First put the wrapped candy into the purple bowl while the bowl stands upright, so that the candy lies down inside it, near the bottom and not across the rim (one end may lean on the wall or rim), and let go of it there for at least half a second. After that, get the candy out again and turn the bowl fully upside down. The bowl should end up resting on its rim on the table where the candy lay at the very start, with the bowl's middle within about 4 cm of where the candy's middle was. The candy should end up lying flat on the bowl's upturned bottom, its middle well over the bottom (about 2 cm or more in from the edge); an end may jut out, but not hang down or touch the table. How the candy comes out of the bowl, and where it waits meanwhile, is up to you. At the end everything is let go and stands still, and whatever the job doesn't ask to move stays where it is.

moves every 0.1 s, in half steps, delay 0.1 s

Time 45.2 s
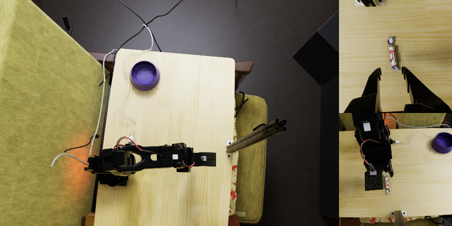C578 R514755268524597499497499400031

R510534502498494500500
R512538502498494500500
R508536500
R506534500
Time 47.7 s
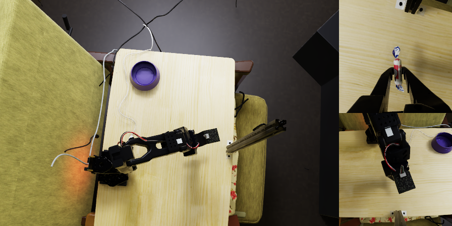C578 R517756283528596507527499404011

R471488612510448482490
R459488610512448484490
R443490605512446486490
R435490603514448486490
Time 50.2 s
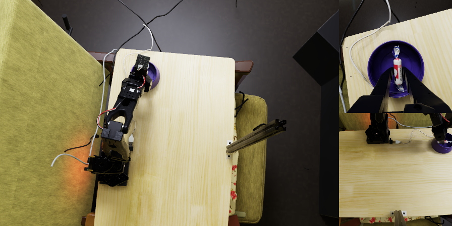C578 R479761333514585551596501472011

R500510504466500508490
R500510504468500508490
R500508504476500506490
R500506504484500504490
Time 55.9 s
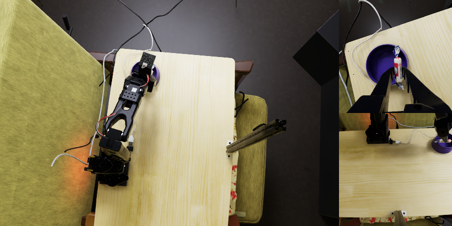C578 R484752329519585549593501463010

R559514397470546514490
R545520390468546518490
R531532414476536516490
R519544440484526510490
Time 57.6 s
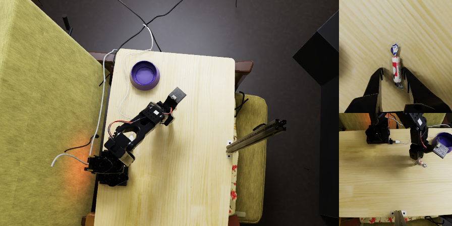C578 R497765304519597518573499431027

hold
hold
R502492496500502500500
R504484496500504500500
R500458502500500500500
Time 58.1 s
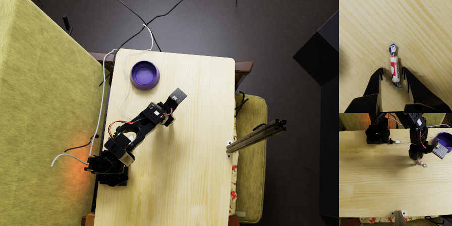C578 R497765303518597517572498430027

R498434514504494496500
R500442546518474480500
R495462568528456470500
R481476584534444462500
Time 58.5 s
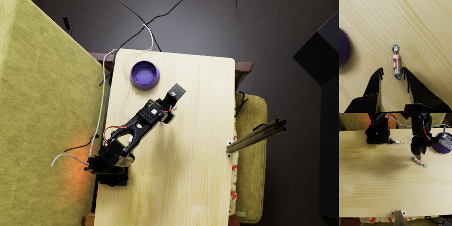C578 R497757306522595523577497437027

R475480592538442460500
R465488586536446462500
R461490578534452466500
R463498556522464476500
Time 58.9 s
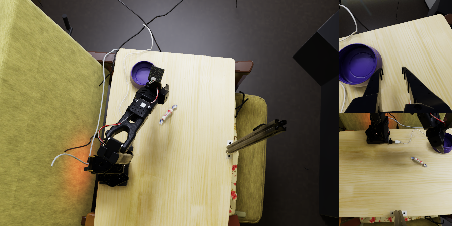C578 R493751325532573560593485468027

R472496540516474482500
R482500520508486492500
R490502508502494498500
R494502504
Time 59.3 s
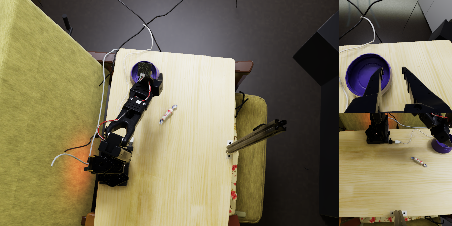C578 R490750331530564571595478479027

R492500504
R494500504
R492500504
R496500502
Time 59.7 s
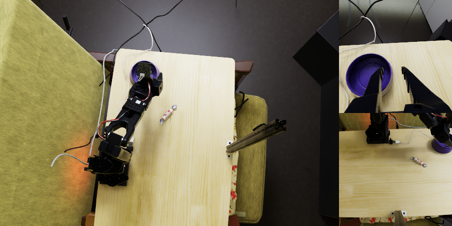C578 R489751332530564571595478480027

hold
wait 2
R498512500
R496524498
R496534498
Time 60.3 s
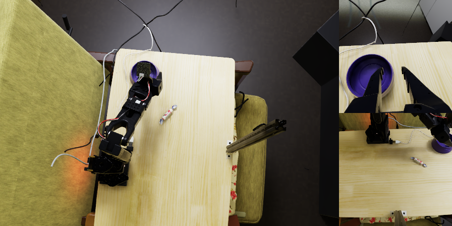C578 R489752332530563572595478480027

R498538502498498500500
R498538504
R500534506
R502524506
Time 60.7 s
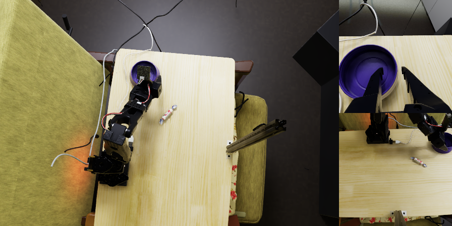C578 R488760332528564571596478482027

R502516506
R496512502498498500486
R494508498498498502486
R496504498498500500476
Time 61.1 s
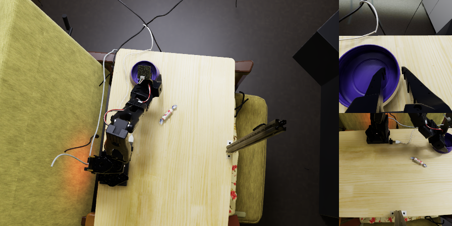C578 R488762334528563572596478482020

R498502498498500500483
R500500500500500500493
hold
hold
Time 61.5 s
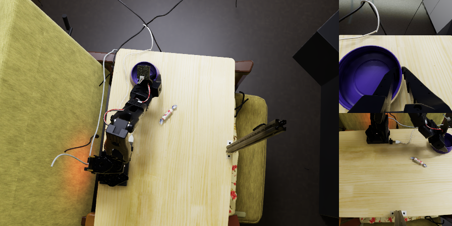C578 R488762334528563572596478483005

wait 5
R500486500
R500472500
R512456492504514510496
R528442488512530518496
R544444474522554534496
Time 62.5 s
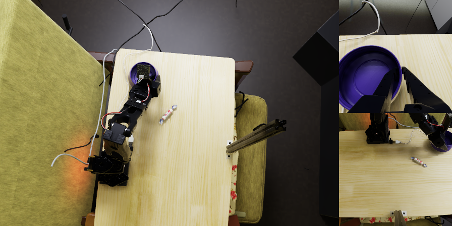C578 R488758332528566570596481480005

R556454463528572546496
R556460457533576550496
R554460455535578548496
R551460451537578548496
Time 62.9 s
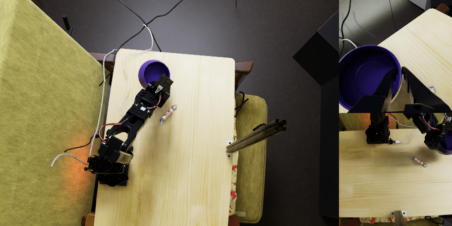C578 R497750325539564565574520436005

R549458451542576544496
R547464448544576544496
R545468448546576542496
R543474450548574541496
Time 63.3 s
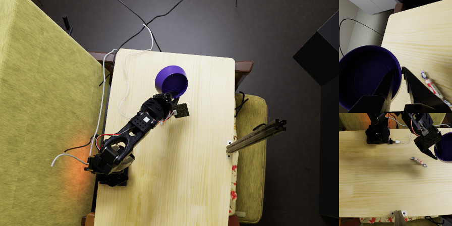C578 R506744315551563558517559421005

R541480448550574539496
R539488446552574537496
R537490446554574535496
R533498446556572535496
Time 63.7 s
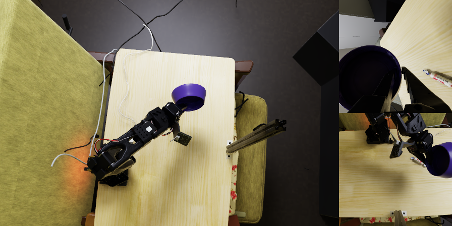C578 R513742304561563548458577452005

R533500446556572531495
R533504448558572527496
R533510446560572525496
R529518444560572525496
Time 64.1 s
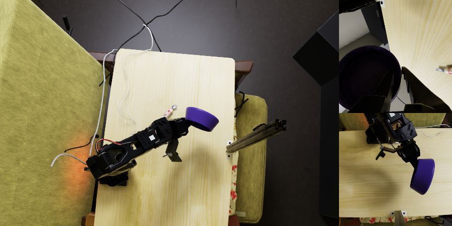C578 R519744294570561538430570515005

R527524442560572523496
R523526442562572521496
R523524440564572519496
R519524448554562513496
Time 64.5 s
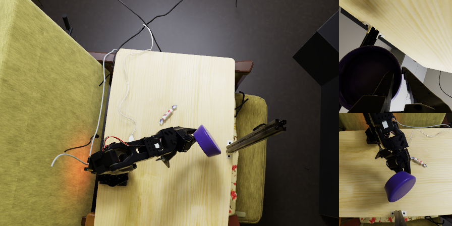C578 R524748283577558527445538575005

R512526456546552508496
R506524474526530504496
R504520488506510500496
R504510494
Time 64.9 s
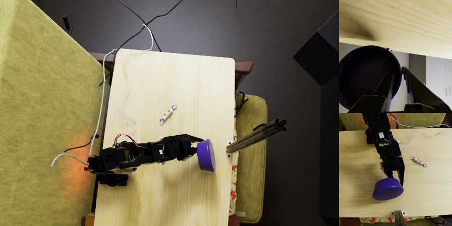C578 R526754276579558519468514594005

R504500496
R504496496
R506496494
R504496496
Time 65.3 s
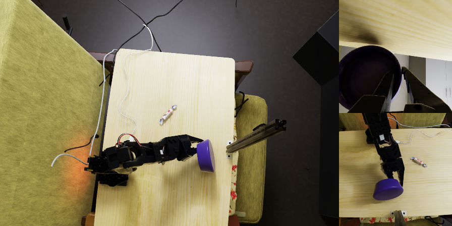C578 R526755276579558519468514594005

R504496496
R504496496
hold
hold
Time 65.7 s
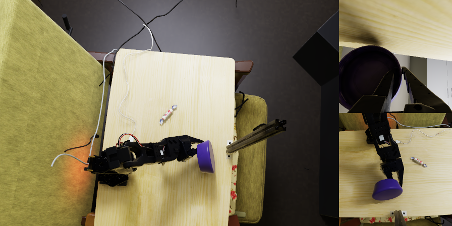C578 R526755276579558518469513594005

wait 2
R500506500
R500516500
R500520498
R500518500
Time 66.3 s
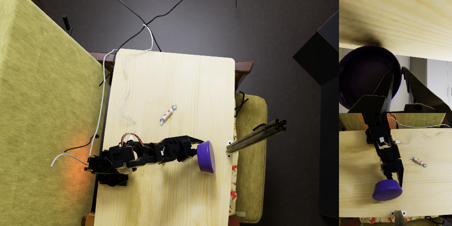C578 R526757276580557518469513594005

R498512500500500500517
R498508500500500502517
R498506500500500504514
hold
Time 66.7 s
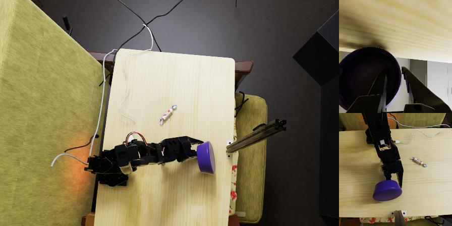C578 R526759276580557518469513594019

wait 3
R492502508500496500500
R484502514500492502500
R462498506492492516500
R440496495486492530500
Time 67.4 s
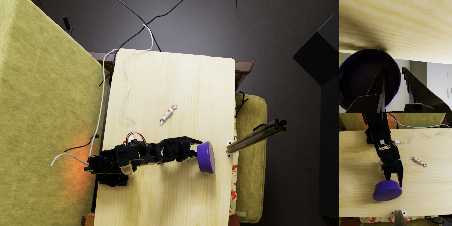C578 R524759276578560518468513594020

R442478483472484532500
R452464477460474532500
R474436476448456529500
R490414474442438529500
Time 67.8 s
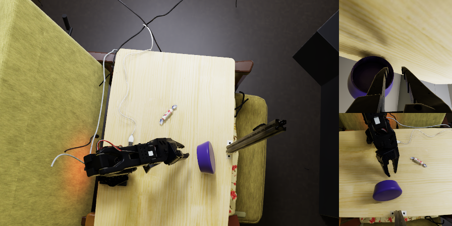C578 R512756272554583511448523583020

R508422478448430527512
R516444484454424530512
R528474492462424530524
R542488496472424526518
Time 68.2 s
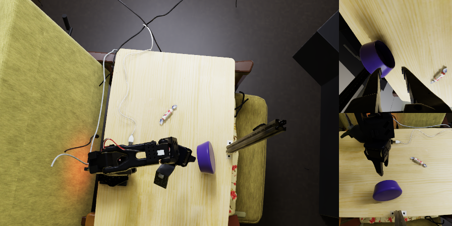C578 R513742269532595501410530532033

R534498498480442522519
R526498498490460514510
R512500498494478506506
R504498498
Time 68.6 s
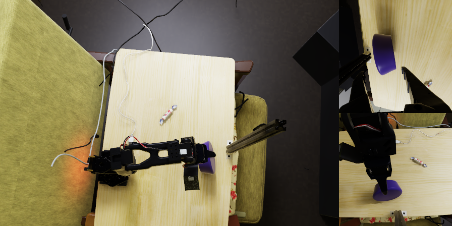C578 R519741268518598499402518493054

hold
hold
R502510500
R504520500
R508532500500496500500
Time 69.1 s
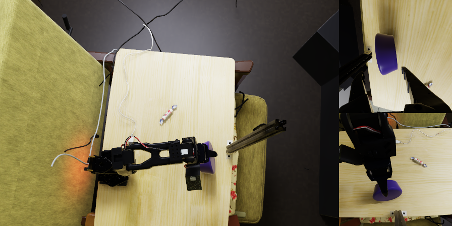C578 R520742268519598499402519491055

R508542498498494502500
R506536498498494504500
R504524500
R502512500500498500460
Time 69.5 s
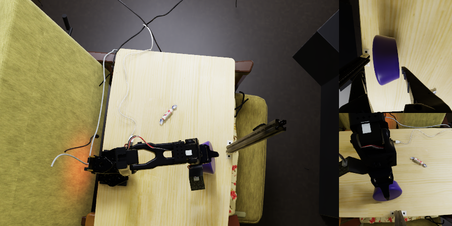C578 R522748268519598499402519488055

R498506500500498500460
R498502500500498500460
R498502498500500500465
R498502500500500502465
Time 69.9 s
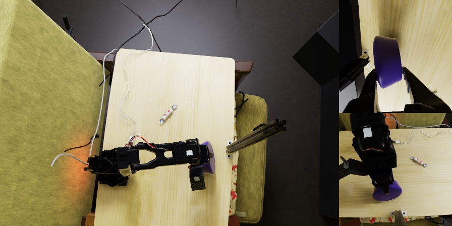C578 R522749268519598499402519488035

R498502500500498502465
hold
hold
hold
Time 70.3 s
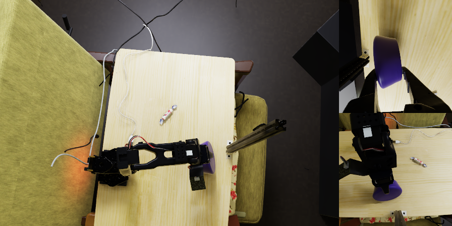C578 R522749268519598499403519487035

hold
R496498498502506492490
R492496498504512484490
R486500498506512472490
R484504498506508464490
R480508502506502462490
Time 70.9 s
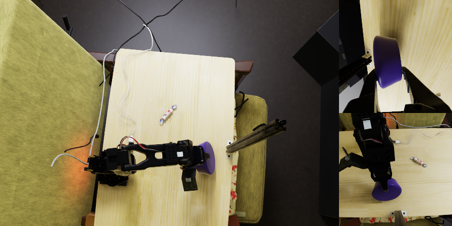C578 R521750268533594500406533492035

R480510506504496460490
R480514504504496458490
R480514502506498458490
R480518500504498462490
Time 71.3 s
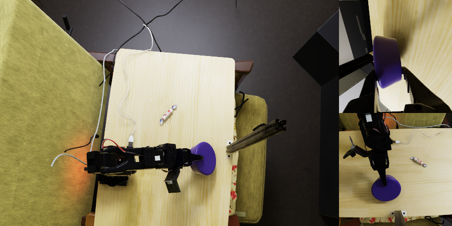C578 R517752268560580504420560493035

R482518500504498466490
R486516502504498476490
R488512502502498484490
R494506502502498492514
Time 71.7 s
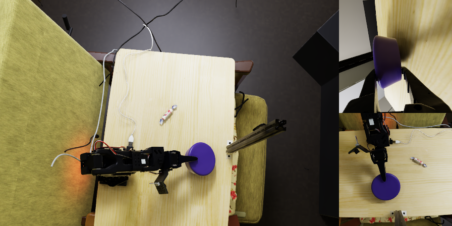C578 R515754267577564506437577495035

R498502502502498498507
R500500504502498500506
R502498504
R502498504
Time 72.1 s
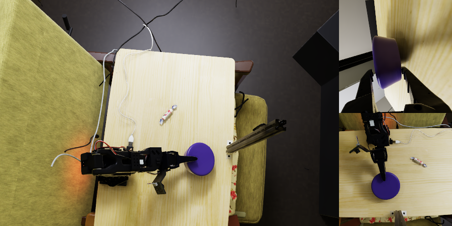C578 R514755267578562506438578495043

R502498504
R496502502500500502505
R492508502500500506505
R488518500500500510509
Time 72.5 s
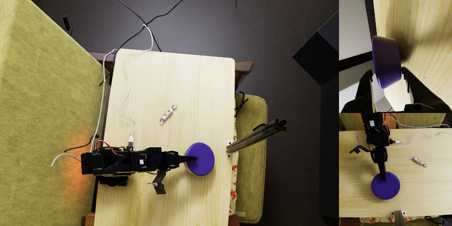C578 R514756267577563506437577495045

R490522498498500510507
R490526498498500516500
R490526498498500522500
R484514498498500524500
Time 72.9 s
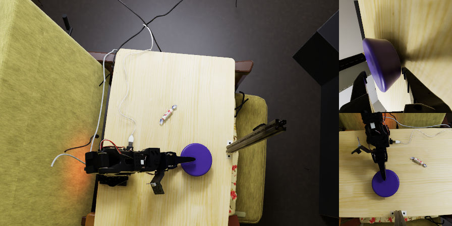C578 R511760267571570505430572495052

R480502498498500524500
R482482500498500520500
R488470500498500520500
R498466498498502512500
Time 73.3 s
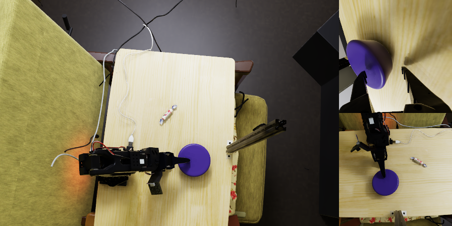C578 R505762266553585503415553494052

R500472496500504506500
R502484496
R504492498
R502496500
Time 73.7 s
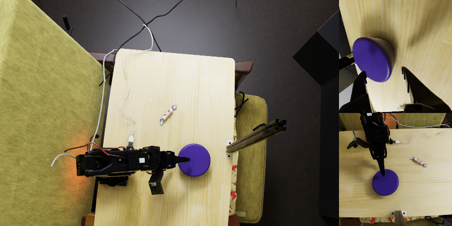C578 R505758266548588502413548493052

R502496500
R502496500
hold
hold
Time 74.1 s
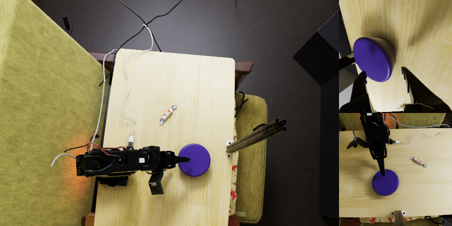C578 R505758266549587502413549493052

hold
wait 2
R500484504498496508500
R500470506496492516500
R504474522484462514500
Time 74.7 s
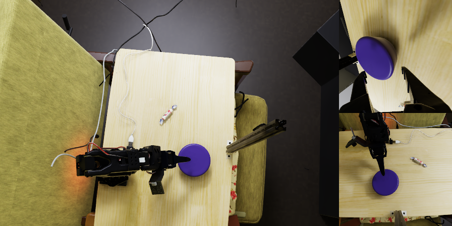C578 R505755266547588502412547494052

R502488538476432514500
R497496550470414510493
R497500554470404506493
R491506556470402506491
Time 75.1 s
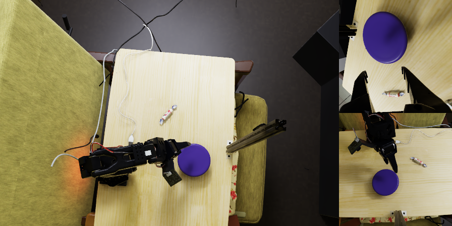C578 R506751274539592507425536445049

R489506556472402504495
R483510556472402504493
R481512556474402502495
R475516554474400500493
